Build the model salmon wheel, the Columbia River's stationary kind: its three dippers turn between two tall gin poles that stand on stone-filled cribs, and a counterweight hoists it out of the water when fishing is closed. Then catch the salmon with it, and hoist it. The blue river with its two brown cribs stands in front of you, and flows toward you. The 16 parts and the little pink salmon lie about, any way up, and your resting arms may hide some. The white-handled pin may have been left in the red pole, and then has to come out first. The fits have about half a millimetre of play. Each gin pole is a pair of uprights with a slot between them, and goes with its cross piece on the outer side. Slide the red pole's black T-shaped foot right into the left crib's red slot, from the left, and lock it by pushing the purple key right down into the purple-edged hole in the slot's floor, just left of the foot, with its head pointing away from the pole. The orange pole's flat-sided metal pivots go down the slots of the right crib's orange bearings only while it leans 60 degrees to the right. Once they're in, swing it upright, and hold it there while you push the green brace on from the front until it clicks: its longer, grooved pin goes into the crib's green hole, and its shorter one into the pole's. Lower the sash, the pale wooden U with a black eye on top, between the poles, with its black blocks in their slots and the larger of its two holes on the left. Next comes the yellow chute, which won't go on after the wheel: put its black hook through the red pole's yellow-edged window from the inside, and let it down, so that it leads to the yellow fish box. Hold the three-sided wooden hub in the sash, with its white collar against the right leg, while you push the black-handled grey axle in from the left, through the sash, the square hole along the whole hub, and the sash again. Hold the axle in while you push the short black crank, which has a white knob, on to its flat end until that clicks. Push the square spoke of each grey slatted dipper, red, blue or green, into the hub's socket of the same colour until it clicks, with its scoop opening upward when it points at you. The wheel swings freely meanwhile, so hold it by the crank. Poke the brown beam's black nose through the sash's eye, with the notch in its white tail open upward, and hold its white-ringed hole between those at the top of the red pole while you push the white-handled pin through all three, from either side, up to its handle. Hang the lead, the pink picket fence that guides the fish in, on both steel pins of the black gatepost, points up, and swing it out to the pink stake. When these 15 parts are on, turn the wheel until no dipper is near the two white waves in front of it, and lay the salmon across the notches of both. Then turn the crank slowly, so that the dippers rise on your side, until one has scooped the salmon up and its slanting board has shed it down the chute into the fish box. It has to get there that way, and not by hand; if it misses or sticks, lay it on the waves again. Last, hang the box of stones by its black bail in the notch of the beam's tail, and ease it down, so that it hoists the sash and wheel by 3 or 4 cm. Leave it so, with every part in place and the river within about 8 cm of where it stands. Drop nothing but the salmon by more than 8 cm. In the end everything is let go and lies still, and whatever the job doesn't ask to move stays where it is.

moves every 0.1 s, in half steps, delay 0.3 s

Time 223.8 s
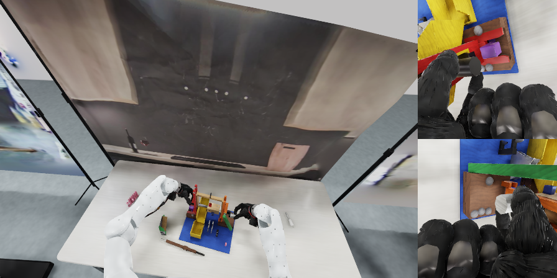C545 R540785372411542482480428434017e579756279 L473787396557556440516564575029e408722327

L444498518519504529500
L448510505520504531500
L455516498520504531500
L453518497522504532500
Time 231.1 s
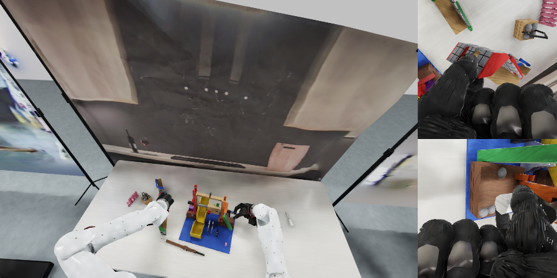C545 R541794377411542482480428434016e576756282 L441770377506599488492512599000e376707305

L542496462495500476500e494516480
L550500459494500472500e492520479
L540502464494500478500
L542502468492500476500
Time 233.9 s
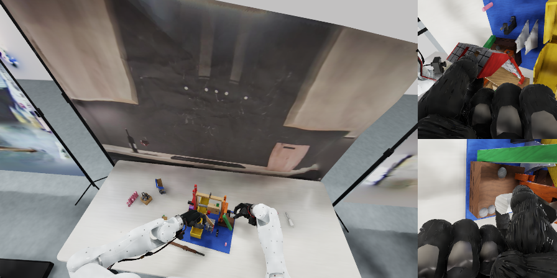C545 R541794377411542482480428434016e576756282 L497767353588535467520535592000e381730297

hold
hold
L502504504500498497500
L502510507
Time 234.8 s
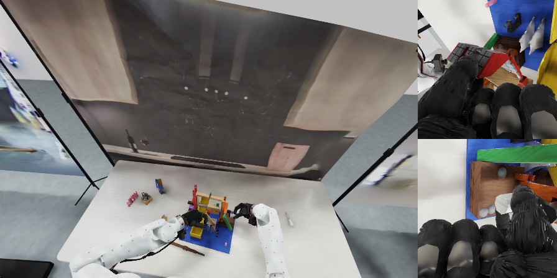C545 R541794377411542482480428434016e576756282 L499769354589532468520534592000e382732297

L503504511
L502502510
L502502510
L505504513
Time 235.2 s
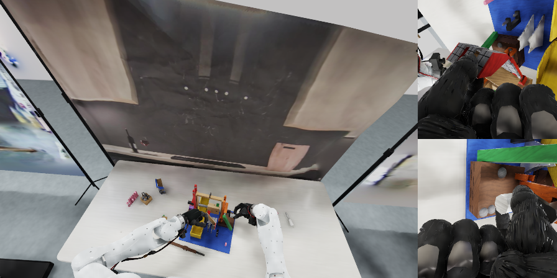C545 R541794377411542482480428434016e576756282 L500770356589532468520534592000e383732298

L504504510
L503502508
L503504511
L502502510
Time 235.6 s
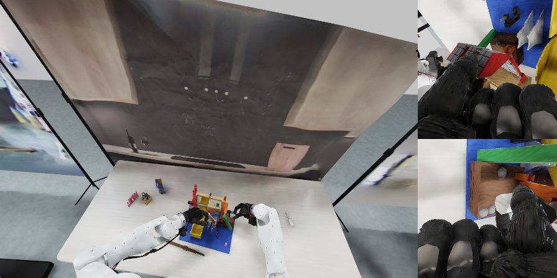C545 R541794377411542482480428434016e576756282 L500770358589532468520534592000e384733299

L503502511
L505504513
L502502510
L502502510
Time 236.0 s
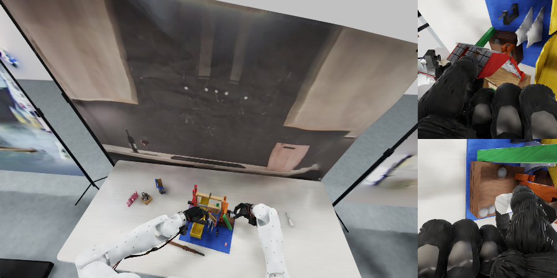C545 R541794377411542482480428434016e576756282 L501771360589532468520534592000e385734300

L503504511
L503502511
L503502511
L503502514
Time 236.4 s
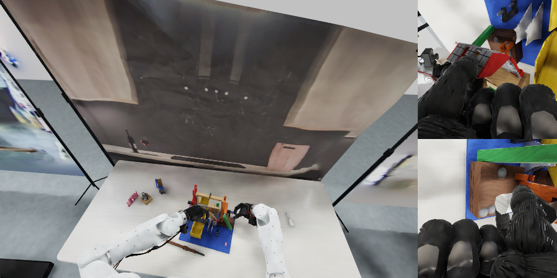C545 R541794377411542482480428434016e576756282 L501771362589532468520534592000e386734301

L502502510
L502502510
L503504514
L503502511
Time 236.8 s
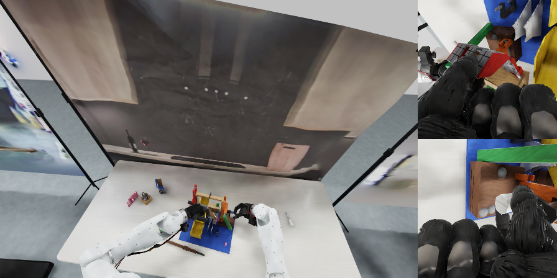C545 R541794377411542482480428434016e576756282 L502772364589532468520535592000e388735302

L502500504
L500500500
hold
hold
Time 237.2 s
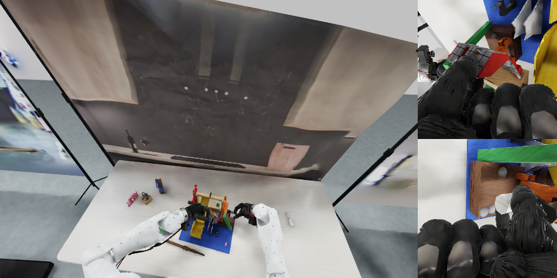C545 R541794377411542482480428434016e576756282 L502773365589532468521535591000e388735303

hold
L500500500500500500522
L499500501500500500522
L500500500500500500515
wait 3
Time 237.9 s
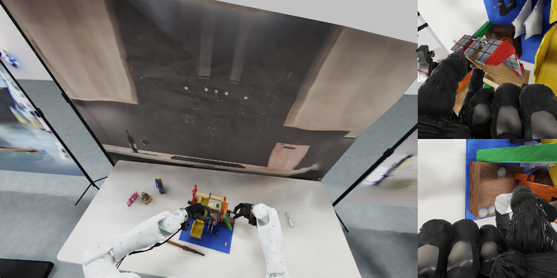C545 R541794377411541482480428434016e576756282 L502773365589532468521535591018e388735303

hold
L476492510
L452484518
R498494490 L431482526502498510500
R495486479 L426484523505496518500
R497486477 L445484517505496515500
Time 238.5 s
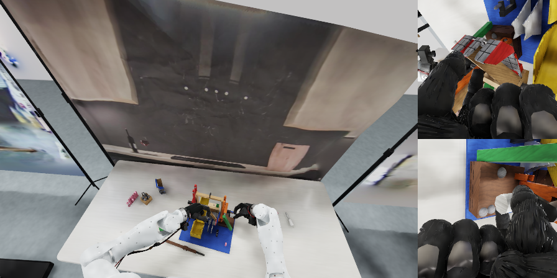C545 R541794377411542482480428434016e576756282 L500772366589531467522535591019e387734303

R497478483 L447490512506494522500
R498468487 L438496510508494532500
R501460499 L430494516508494538500
R504460510 L431494520508492538500
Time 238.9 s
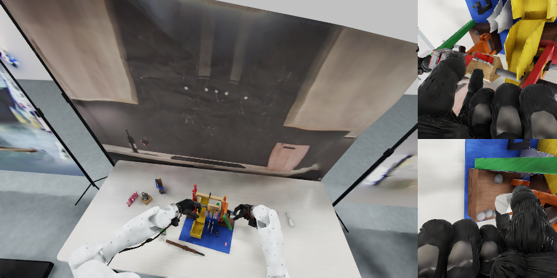C545 R540792374411542481480428434016e577756280 L487770370586541470515535592019e381727301

R505474513 L434492528509492537500
R506486511 L436494533508494535500
R504494507 L461494523506496522500
R504496507 L461494529505494521500
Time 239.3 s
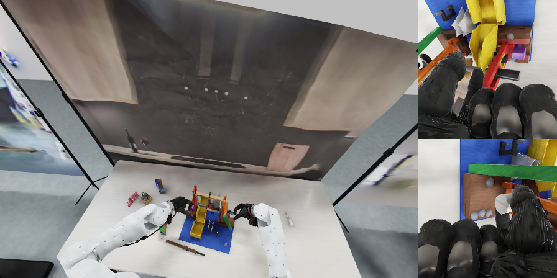C545 R540786373411541480481427434016e578756280 L473770373573564477501533595019e378721301

R504496507 L448500536505494530500
R504496507 L457496536505496524500
R504496507 L463496539505496521500e512498517
R503496506 L454498548506494525500e515500522
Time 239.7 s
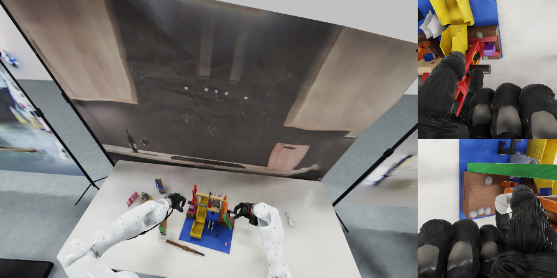C545 R540785373411541480481427434015e578755280 L463769379560578482492528596019e378717303

R503496506 L460496545505494521500
R504496504 L463496547503494523500
R504496504 L457502553505494527500
R503498506 L460502556506494525500
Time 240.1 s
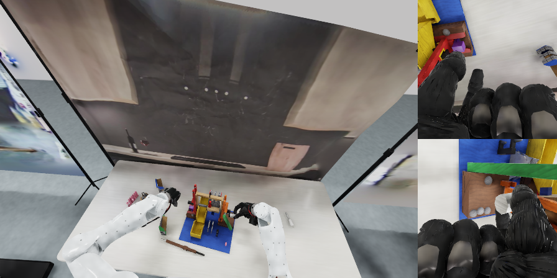C545 R540785373411541480481427434015e578755281 L454769387546588487484522596019e380716307

R504498504 L462512555503496523500
R504498504 L463520556503496523500
R504498504 L460526556503494523500
R504498504 L475518537503496514500
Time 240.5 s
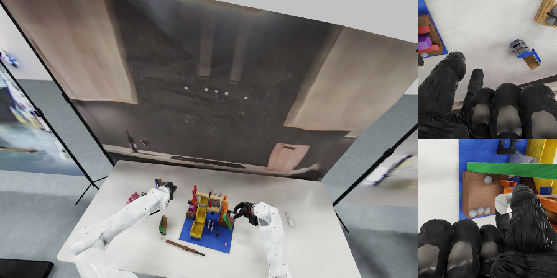C545 R540785373411541480481428434015e578755281 L446770397530595492477516596019e383714313

R504498504 L480526536502498513500
R504498504 L474538544502498516500
R504498504 L470546549503496517500
R504498504 L480532533502496513500
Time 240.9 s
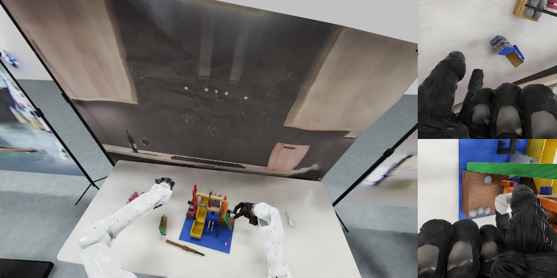C545 R540785373411541480481428434015e578755281 L440774407518598495472510596019e388715318

R504498504 L482534533500498511500
R504498504 L478542543503498514500
R504498504 L473546546502496516500
R504498504 L481538529500496511500
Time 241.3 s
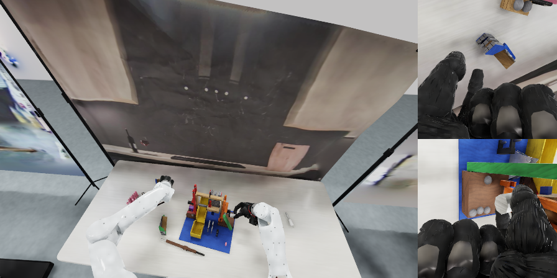C545 R540784373411541481481428434015e578755281 L435782415508600497470505595019e395717322

R504498504 L485530524502498510500
R504498504 L485528524502498510500
R504498504 L486528523500498508500
R504498504 L489522517500498506500
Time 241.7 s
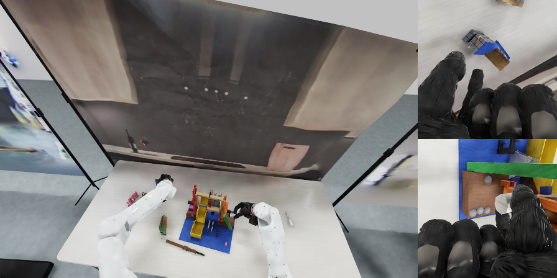C545 R540784373411541481481428434015e578755281 L431789423500600499468501595019e402719326

R504498504 L490518513500498506500
R504498504 L492514511
R504498504 L495514509499500504500
R504498504 L495512509
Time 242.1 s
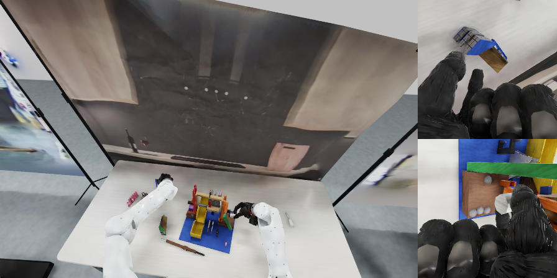C545 R540784373411541481481428434015e578755281 L428793427495600500466498594019e408721328

R504498504 L495512509502500504500
R504498504 L493512510
R504498504 L494510506
R504498504 L497504500
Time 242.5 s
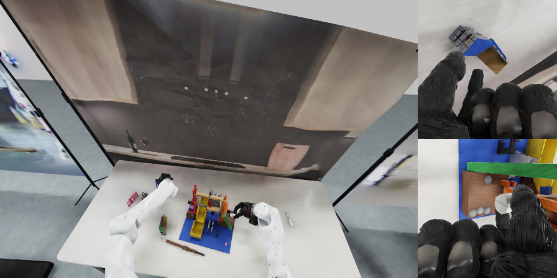C545 R540784373411541481481428434015e578755281 L427795429492600500466497594019e411722329

R504498504
R504498504
R504498504
R504498504
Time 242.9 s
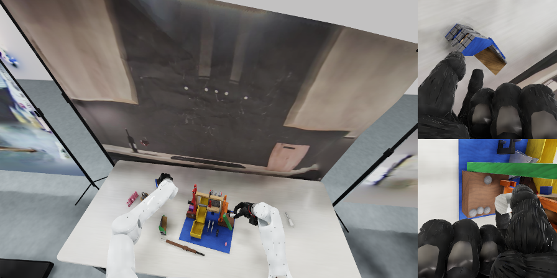C545 R540784373411541481481428434015e578755281 L426797430491600501466497594019e413723329

R504498504
R504498504
R504498504
R504498504 L496518499499500501500
R504498504 L494532497
R504498504 L496536496
R504498504 L499530499
R504498504 L500524500
R504498504 L500520500
R504498504 L500516500
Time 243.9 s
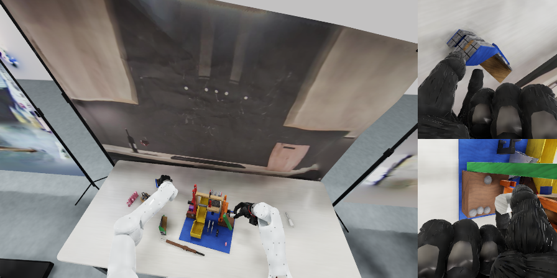C545 R540784373411541481481428434015e578755281 L425802430491600500466497594019e415725329

R504498504 L500512500
R504498504 L501512501
R504498504 L501514501
R504498504 L501514499
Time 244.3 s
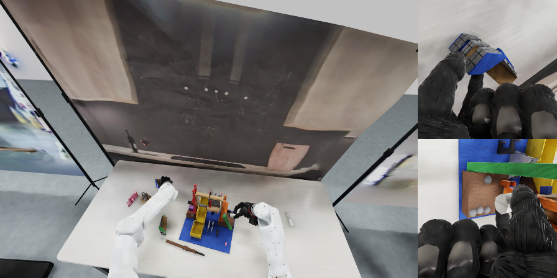C545 R540784373411541481481428434015e578755281 L425805430490600500466497594019e417727329

R504498504 L501508499
R504500504
R504500504
R504498504
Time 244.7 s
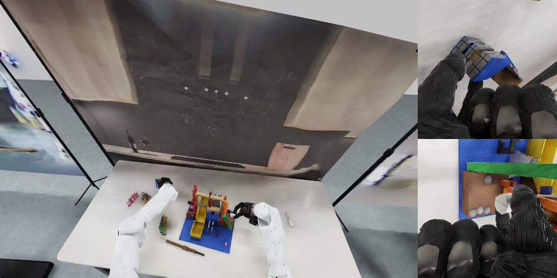C545 R540784373411541481481428434015e578755281 L425808430490600500466497594019e419728329

R504498504
R504498504
R504498504
R504500504
R504500504 L501500501499500501479
R504498504 L501500501499500501479
R504498504
R504498504
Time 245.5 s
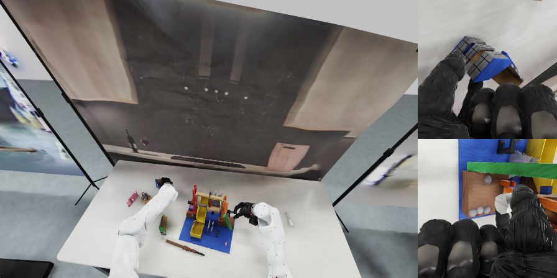C545 R540784373411541481481428434015e578755281 L425808430491600500466497594012e419728329

R504498504
R504498504
R504500504 L497490500
R504500504 L497484500
R504498504 L499466501
R504498504 L501456501
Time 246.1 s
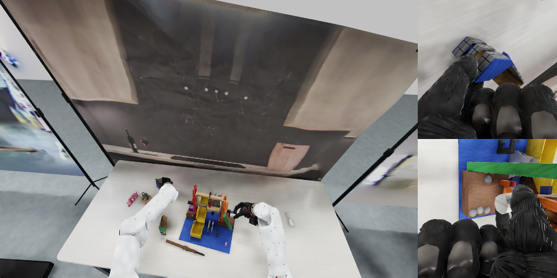C545 R540784373411541481481428434015e578755281 L425808430490600499466498594000e420727329

R504498504 L500444503
R504498504 L500440503
R504500504 L499462504
R504500504 L500484503
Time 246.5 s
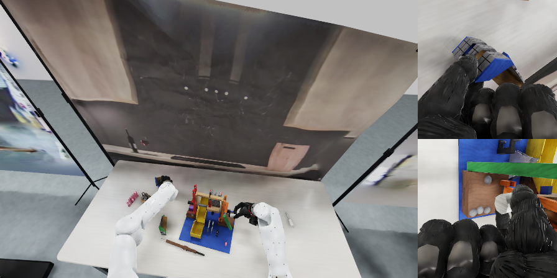C545 R540784373411541481481428434015e578755281 L425802429490599498466498594000e415725329

R504498504
R504498504
R504498504
R504500504
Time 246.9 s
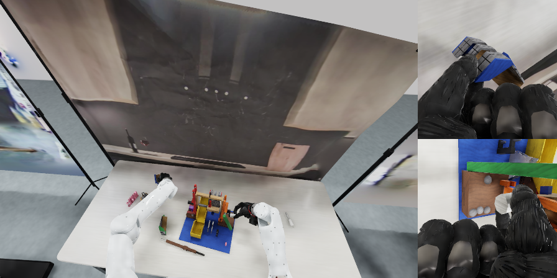C545 R540784373411541481481428434015e578755281 L425795430490600499466498594000e411722329

R504500504
R504498504
R504494504 L509480481500502494500
R506492506 L520458464498502487500
R507488507 L525444457500502483500
R507492507 L518460476503502489500
R507494507 L518462476501502490500
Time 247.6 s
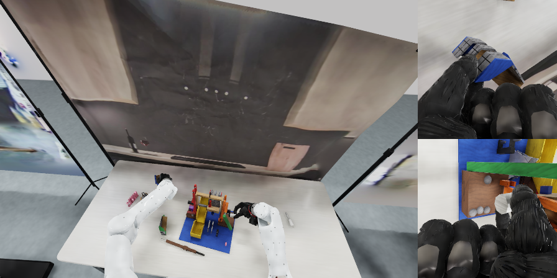C545 R540784374411541481481428434015e578755281 L426794427492600498467499594000e408721328

R506496506 L523454464498502487500
R506494506 L526442458500504483500
R504498501 L515460476501502490500
R504500498 L515462476501502490500
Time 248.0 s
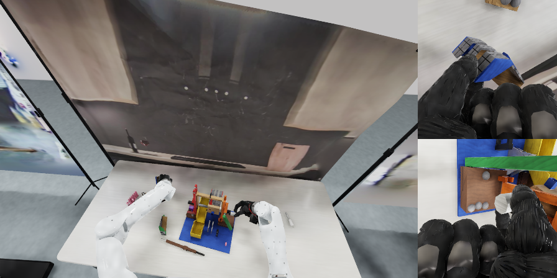C545 R540782375411541482480428433015e579755282 L429787421500600498467502595000e400718325

R503502497 L523452464500502486500
R503504497 L526440458500502483500
R503502497 L516460474501502490500
R503502497 L518462473501502490500
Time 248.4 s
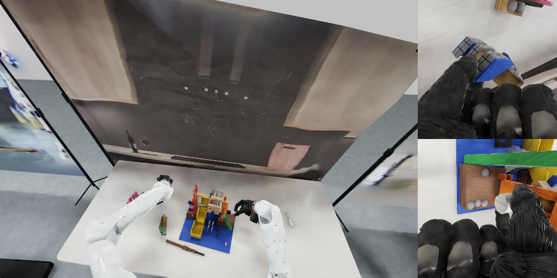C545 R541781376411541482480428433015e579755283 L434777413509600497469506595000e392715321

R503502497 L523456461498502484500
R503502497 L529446456500504483500
R503504497e513494498 L516464474501502490500
R504502498e511494500 L521470470501502487500
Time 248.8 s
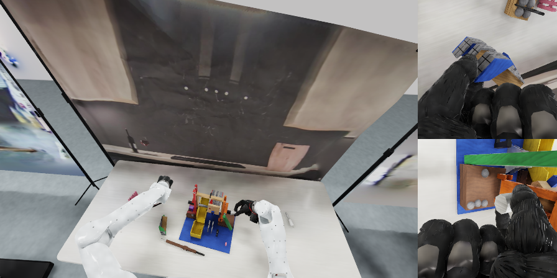C545 R541781376411541482480428433015e579754282 L438769406518598496471509595000e387712317

R504502498 L530468457498502482500
L537464447498504479500e478508471
L522478468500502486500e488510480
L526488464498502484500
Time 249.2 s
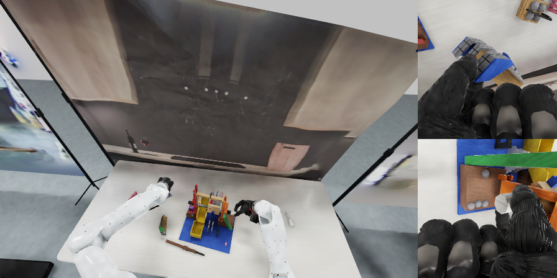C545 R541781376411541482480428433015e580754282 L443762398528596495474513596000e382711313

L537488453497504477500
L541484445498504473500
L540488447498504473500
L543492444498504473500
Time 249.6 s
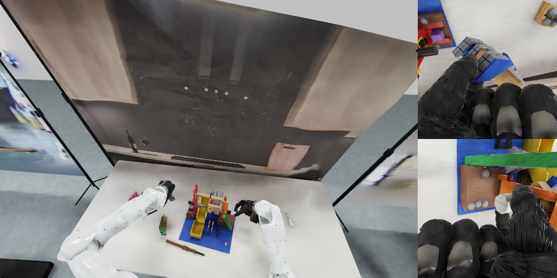C545 R541781376411541482480428433015e580754282 L449758390540591493478517596000e379712308

L540496450497504477500
L541500451498504476500
L547502451497504472500
L539504457497504477500
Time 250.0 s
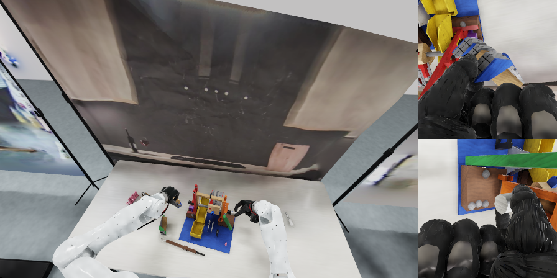C545 R541782375411542481480428433015e580754282 L458755379556582490484523596000e375713302

L540508461498504476500
L550508456498504470500
L539512462497504477500
L542514465495504476500
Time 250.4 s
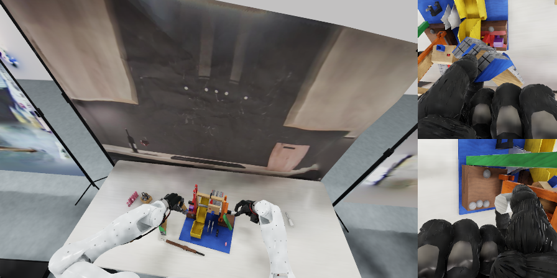C545 R541782376411542482480428434015e580754282 L467755370569571487491526596000e373715296

L550516465495504470500
L540516469497504477500
L542520474495504476500e511538483
L555522472496506469500e517548483
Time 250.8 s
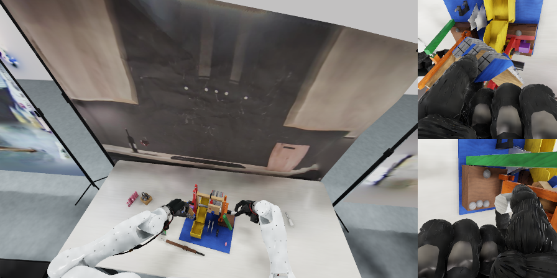C545 R541782375411542482480428434015e580754282 L476757363581556484498529596000e373719292

L541524478495504476500
L535526484495502479500
L541526486495502476500
L542530482494502478500
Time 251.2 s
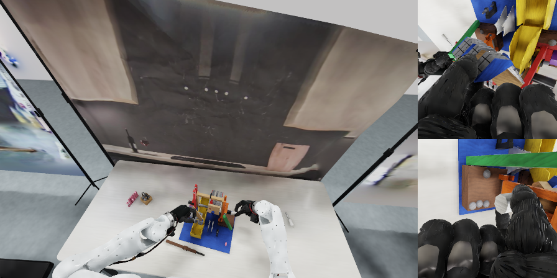C545 R541782375411542482480428434015e580754282 L485761358589541480508530595000e375726289

L522518491497502486500
L518514493497502489500
L520514497498500487500
L522516494498502487500
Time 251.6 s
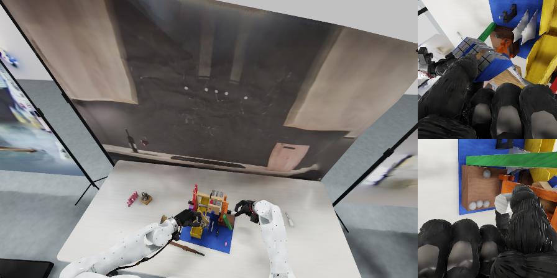C545 R541782375411542482480428434015e580754282 L492765355594527478514530594000e378732288

L517514494498502490500
L514510497498500493500
L514508497498500493500
L514508497498500493500
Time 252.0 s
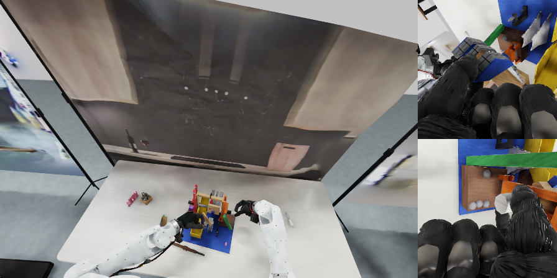C545 R541782375411542482480428434015e580754282 L496767354595519476517530594000e380735287

L513510495498500493500
L508508497498500493500
L506504500
hold
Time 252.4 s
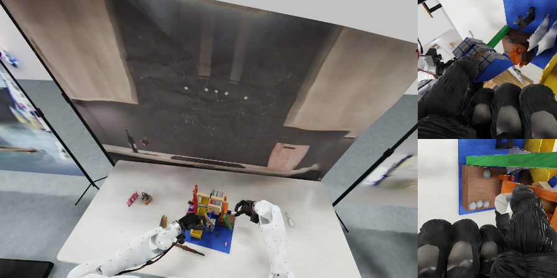C545 R541782375411542482480428434015e580754282 L498769353596515476519530594000e382737287

hold
hold
hold
hold
